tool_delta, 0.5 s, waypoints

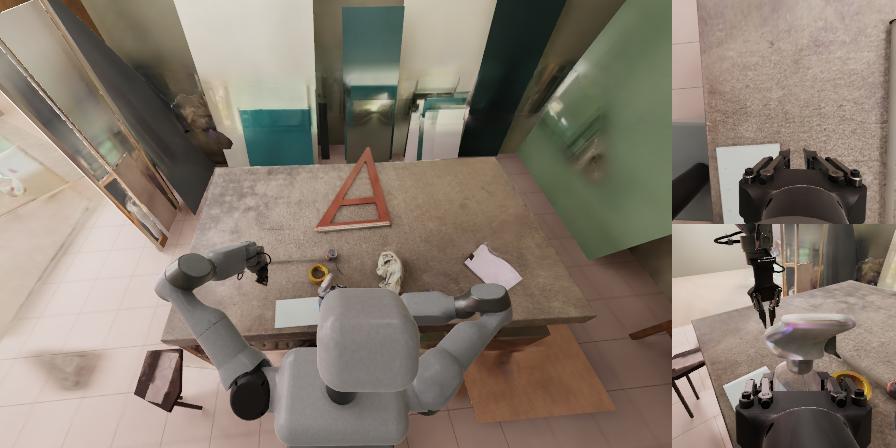R -69 1121 495, -78 47 42, 48 1 88, 51. L -351 1201 579, 0 100 0, -2 0 100, 20. Camera 1337, -1 79 62, 100 1 0

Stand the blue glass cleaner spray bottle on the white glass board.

R481498510500500500490 L500500500500500500501
